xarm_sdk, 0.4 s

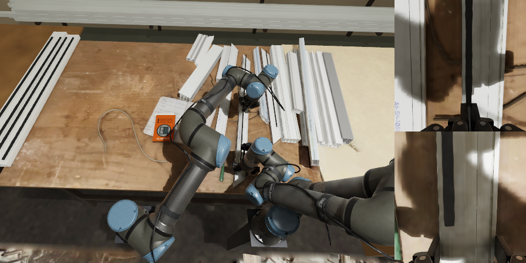R 254 -205 19, 1 9 -100, -14 -99 -9, 62. L 644 -250 74, 3 21 -98, -13 -97 -21, 6. Camera -153 30 1058, 54 0 -84, 2 -100 1
right.set_servo_cartesian([254.4, -205.3, 19.4, -175.0, 0.2, -8.1])
right.set_gripper_position(599)
left.set_servo_cartesian([644.2, -249.7, 74.2, -167.6, 0.2, -7.7])
left.set_gripper_position(56)

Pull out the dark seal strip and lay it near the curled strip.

right.set_servo_cartesian([254.5, -205.4, 19.4, -175.0, 0.3, -8.1])
right.set_gripper_position(204)
left.set_servo_cartesian([658.7, -173.1, 142.7, -171.4, 0.2, -7.7])
left.set_gripper_position(0)
